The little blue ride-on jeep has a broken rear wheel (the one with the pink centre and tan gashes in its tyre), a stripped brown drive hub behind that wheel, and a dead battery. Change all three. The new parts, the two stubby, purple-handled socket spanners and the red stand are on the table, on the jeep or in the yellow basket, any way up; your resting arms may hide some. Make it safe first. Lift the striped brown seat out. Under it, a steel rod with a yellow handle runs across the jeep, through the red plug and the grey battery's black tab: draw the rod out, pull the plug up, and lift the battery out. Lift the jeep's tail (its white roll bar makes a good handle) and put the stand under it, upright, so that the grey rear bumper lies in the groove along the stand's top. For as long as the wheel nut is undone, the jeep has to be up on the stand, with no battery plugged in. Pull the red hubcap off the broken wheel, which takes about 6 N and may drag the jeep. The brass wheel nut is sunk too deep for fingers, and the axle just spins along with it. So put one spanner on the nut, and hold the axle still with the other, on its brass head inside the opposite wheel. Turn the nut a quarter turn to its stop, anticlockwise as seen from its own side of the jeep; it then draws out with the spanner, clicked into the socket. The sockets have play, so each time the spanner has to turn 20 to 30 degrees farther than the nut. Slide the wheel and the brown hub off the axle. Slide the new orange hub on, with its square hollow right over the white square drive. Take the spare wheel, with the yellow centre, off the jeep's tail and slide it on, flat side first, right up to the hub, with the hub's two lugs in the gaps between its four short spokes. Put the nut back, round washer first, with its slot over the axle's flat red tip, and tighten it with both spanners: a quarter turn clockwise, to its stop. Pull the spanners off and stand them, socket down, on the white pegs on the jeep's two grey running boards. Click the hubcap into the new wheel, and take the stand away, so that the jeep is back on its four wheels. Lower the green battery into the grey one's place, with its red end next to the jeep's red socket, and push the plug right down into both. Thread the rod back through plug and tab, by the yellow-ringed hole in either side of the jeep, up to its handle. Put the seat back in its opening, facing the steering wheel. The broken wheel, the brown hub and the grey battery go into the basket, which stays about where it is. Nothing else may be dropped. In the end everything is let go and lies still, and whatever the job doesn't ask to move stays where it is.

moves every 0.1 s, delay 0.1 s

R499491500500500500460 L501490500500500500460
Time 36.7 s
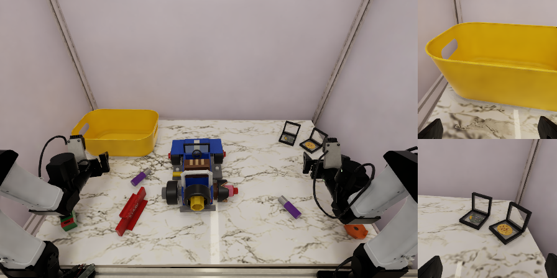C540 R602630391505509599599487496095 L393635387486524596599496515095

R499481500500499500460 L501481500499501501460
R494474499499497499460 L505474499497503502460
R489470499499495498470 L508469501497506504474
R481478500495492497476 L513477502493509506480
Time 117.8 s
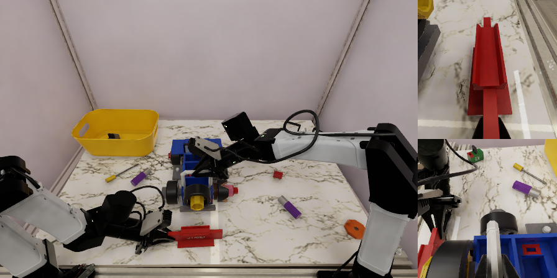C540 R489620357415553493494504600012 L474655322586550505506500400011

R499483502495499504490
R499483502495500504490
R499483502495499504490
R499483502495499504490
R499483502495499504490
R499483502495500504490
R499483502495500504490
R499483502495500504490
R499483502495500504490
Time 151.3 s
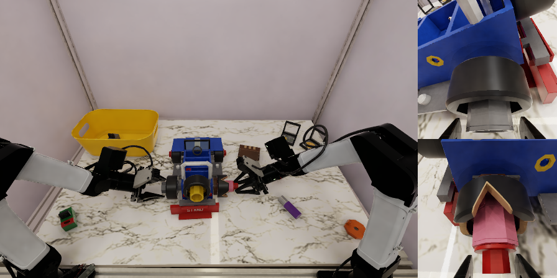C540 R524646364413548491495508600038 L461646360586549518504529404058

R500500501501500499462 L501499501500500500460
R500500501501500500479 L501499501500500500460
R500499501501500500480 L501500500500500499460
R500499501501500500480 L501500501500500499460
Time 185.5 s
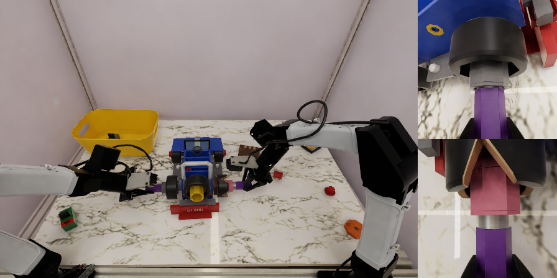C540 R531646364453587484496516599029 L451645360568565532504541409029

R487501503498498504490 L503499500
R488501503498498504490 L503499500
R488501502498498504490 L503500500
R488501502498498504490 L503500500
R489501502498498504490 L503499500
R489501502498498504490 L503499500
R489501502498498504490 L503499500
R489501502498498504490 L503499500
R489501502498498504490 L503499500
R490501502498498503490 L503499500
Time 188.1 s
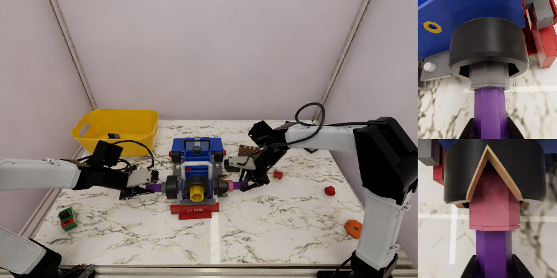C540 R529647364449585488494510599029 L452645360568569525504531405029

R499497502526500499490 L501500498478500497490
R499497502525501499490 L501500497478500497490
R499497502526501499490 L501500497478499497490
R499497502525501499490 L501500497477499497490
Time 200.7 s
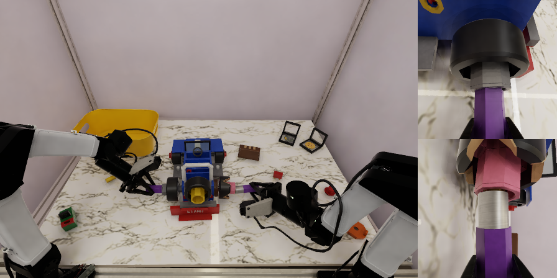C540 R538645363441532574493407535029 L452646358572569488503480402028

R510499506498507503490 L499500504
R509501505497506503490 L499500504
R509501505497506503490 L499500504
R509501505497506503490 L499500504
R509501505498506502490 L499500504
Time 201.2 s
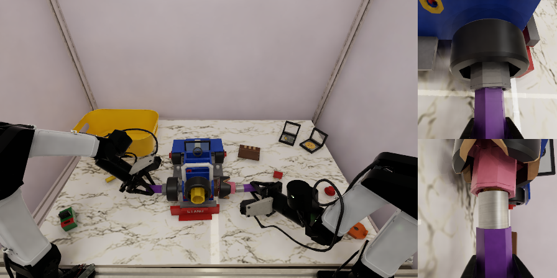C540 R538645364441532574494407535029 L452646358571569488503481402028

R509501505498506502490 L499500504
R509501505498506502490 L499500503
R509501505498506502490 L499500503
R509501505498506502490 L499500503
R508501505498505502490 L499500502
R507500504498505502490
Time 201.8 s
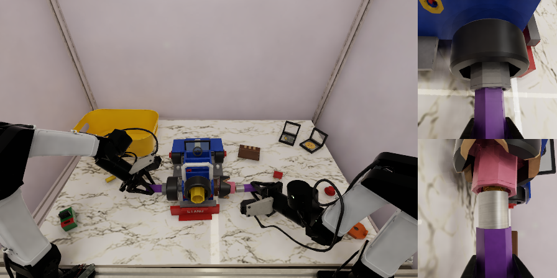C540 R538645364441532574494407536029 L452646359571570489503482402028

R507500504498505502490
R507500504498504502490
R507500504498504502490
R507500504499504502490
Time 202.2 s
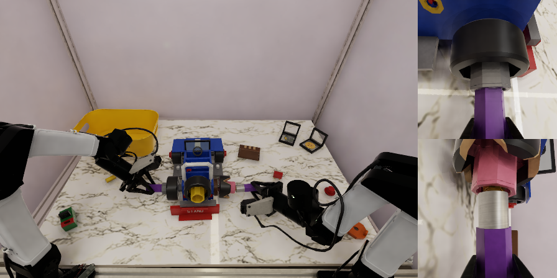C540 R539645364442532575495407536029 L452646359571570490503482402028

R506500503499504501490
R505500503499504501490
R505500503499504502490
R505500503499504502490
R503500503499504502490
R501500503499505501490
R500500504499506501490
R499500505500506501490
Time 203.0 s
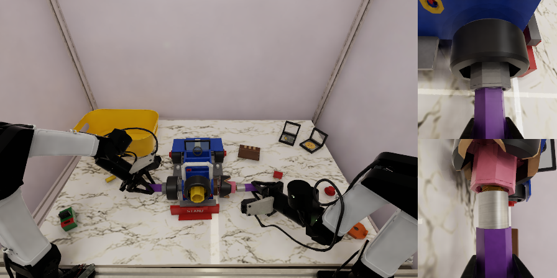C540 R539645364443532576495407536029 L452646359571570490504482402028

R498500505499505501490
R498500506499505501490
R498499506499505502490
R498499506499504502490
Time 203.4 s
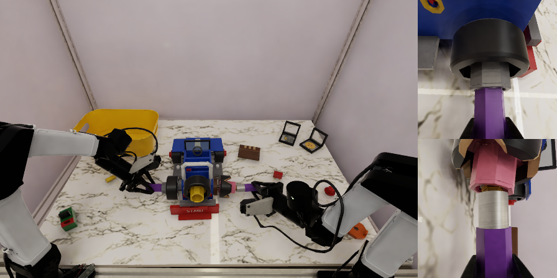C540 R539645364444532577495407536029 L452646359571570490504482402028

R498499506499504502490
R498499506499504501490
R498499507499504501490
R498500506499504501490
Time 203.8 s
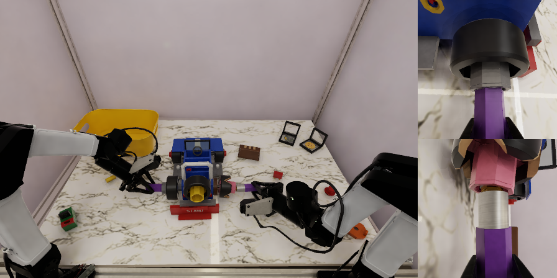C540 R539645364445532577495407536029 L452646359571570490504482402028

R498499506499503502490
R498499506500503502490
R498499506500503502490
R498499506500503502490
R498497506500503502490
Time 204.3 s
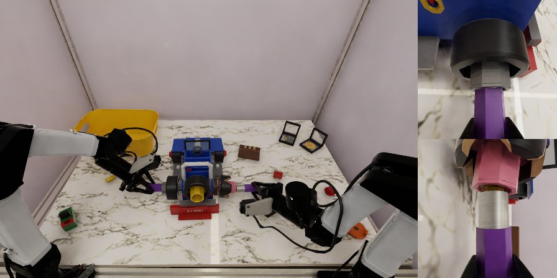C540 R539646364445533577495407536029 L452646359571570490504482402028

R497496506500503502490
R497496506500503503490
R498497505500503502490
R498497505500502502490
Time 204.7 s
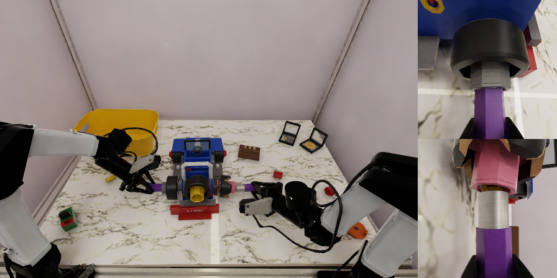C540 R539646364446533577496407536029 L452646359571570490504482402028

R498497505
R496497504
R494497504
R493498504
R492498505
R493498505500502502490
R492497505500502502490
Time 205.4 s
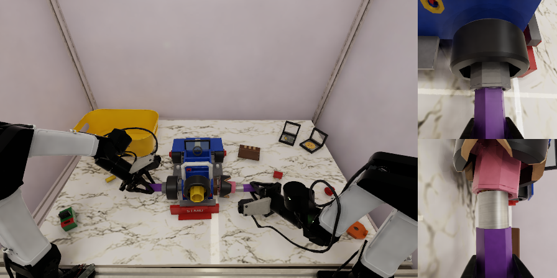C540 R538646364445533577495407536029 L452646359571570490504482402028

R493497504500502502490
R493497504500502502490
R496499504
R497499504
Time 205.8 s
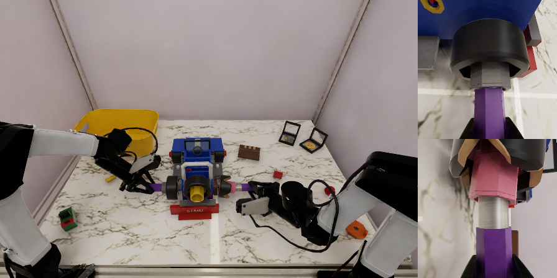C540 R536645364445532577496407536029 L452646359571570490504482402028

R497499504
R497498504
R497498504
R497498504
R497498504
R497498504
R497497504
R497497504
R498498503
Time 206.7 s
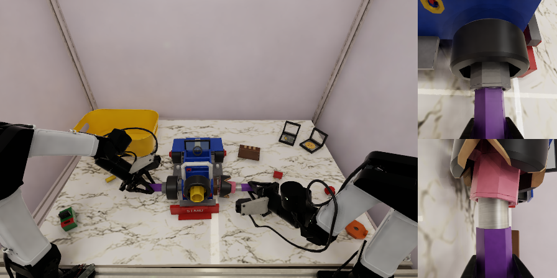C540 R536645365445532577496407536029 L452646359571570490504482402028

R499499502
R499499502
R499499502
R499499502
R499499502
R499499502
R499499502
R499499502
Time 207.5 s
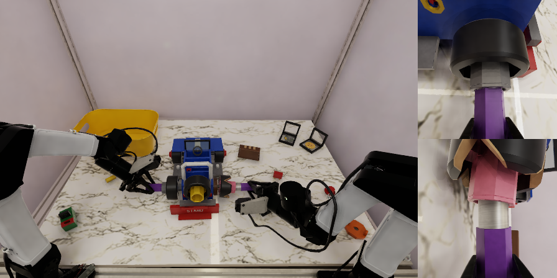C540 R536645365446532578497407536029 L452646359571570490504482402029

hold
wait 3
R498499500
R496499500
R494499500
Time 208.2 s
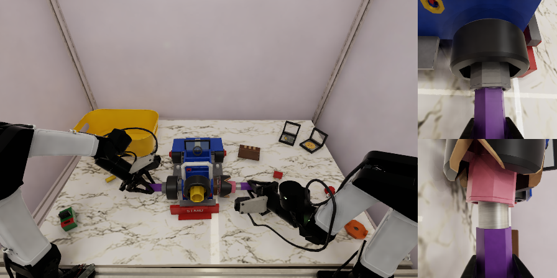C540 R536645365447532578498407536029 L452646359571570490504482402029

R493500500
R494501499
R496502499
R497502499
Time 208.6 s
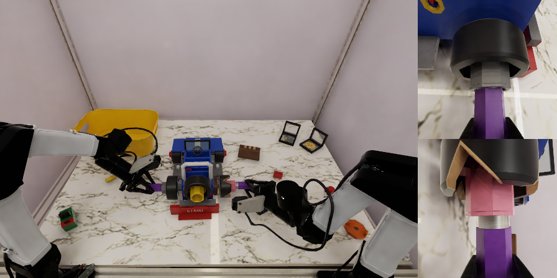C540 R533644365446531578498406535029 L452646359571570490504482402029

R496502500
R497502500
R497502500
R499502499
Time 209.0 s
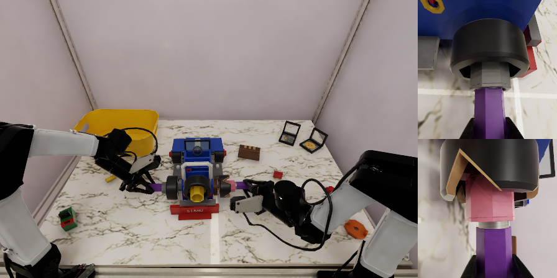C540 R532644365446531578498406535029 L452646359571570490504482402029

hold
hold
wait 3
R498501500
R496501500
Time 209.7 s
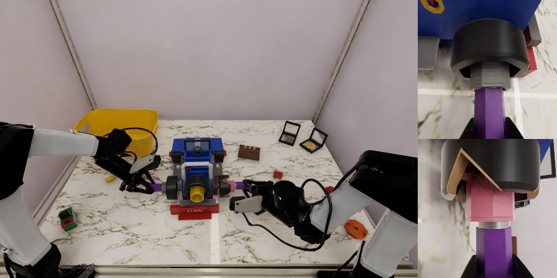C540 R532644365446531578498407536029 L452646359571570490504482402029

R494501499
R493501499
R493502499
R493501500
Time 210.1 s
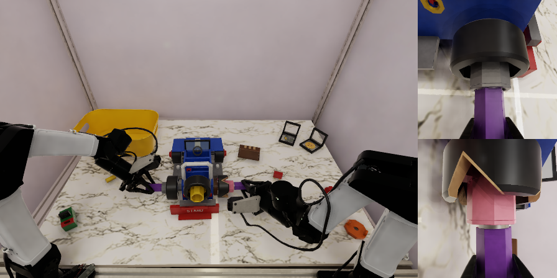C540 R530645365446531578498407536029 L452646359571570490504482402029

R495501500
R496501500
R496500499
R497500499
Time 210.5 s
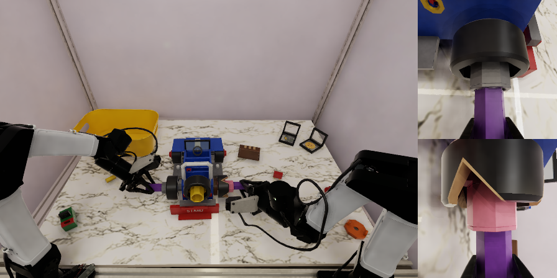C540 R529645365447531579498407536029 L452646359571570490504482402029

R497500499
R496500499
R496500499
R496500499
R496500499
R497500499
R497500499
R497500499
R497500499
R497500499
R497500499
R497500499
R497500500
R497500500
R497500499
R497500499
R499500500
R501500500
R503500500
R505500500
R506500500
R508501500
R509500499
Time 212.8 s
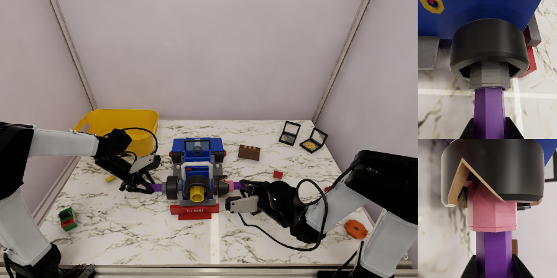C540 R529645365447532579498407536029 L452646359571570490504482402029

R510500498
R512500498
R514500498
R516501498500499500490
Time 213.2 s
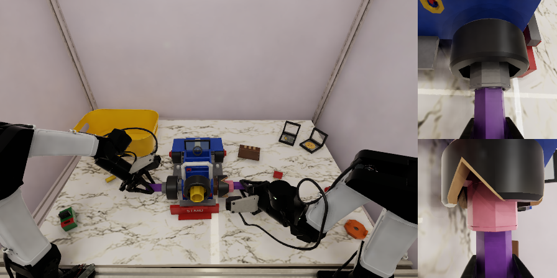C540 R529645366446532578498407537029 L452646359571570490504482402029

R517500498
R517499498
R517499498
R516499498
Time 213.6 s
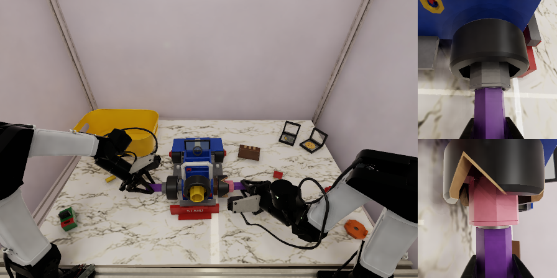C540 R530645366445532577498407538029 L452646359571570490504482402029

R515499498
R514499498
R514499498
R514499498
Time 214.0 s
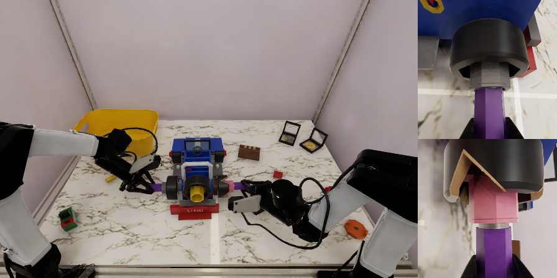C540 R530645365444532577498407538029 L452646359571570490504482402029

R512499499
R506499499
R502499500
hold
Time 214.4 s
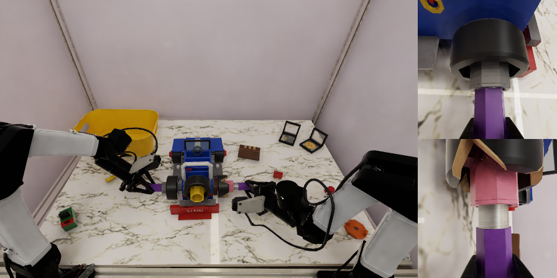C540 R533645365446532578498407537029 L452646359571570490504482402029

hold
R502499501
R503498502501501500490
R504498502
R505498502
R506498502
